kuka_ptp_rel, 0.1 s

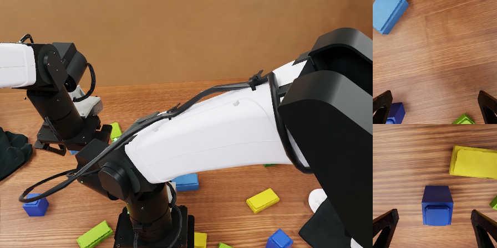R joints 56 104 67 -53 0 61, 175 11 50, -1 -1 -100, -9 -100 1, 71. L joints -12 108 81 -53 0 0, 382 168 90, 17 -4 -99, -20 -98 0, 93. Camera -56 -36 543, 75 -3 -66, -6 -100 -3

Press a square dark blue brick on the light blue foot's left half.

R: PTP_REL {A1 -0.08, A2 -0.06, A3 -0.79, A4 1.25, A5 -0.09, A6 0.09}
R: GRIP(69.6)
L: GRIP(93.3)
